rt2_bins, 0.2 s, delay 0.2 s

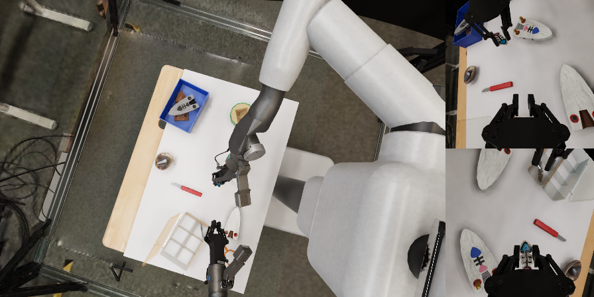R 325 16 117, 22 56 -80, 82 33 46, 21. L 299 161 123, 25 -74 -63, -81 20 -55, 16. Camera 325 -62 927, 2 -6 -100, -97 -25 -1

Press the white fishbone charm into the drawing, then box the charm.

0 122 124 137 145 107 139 255 127 115 137 117 112 106 204
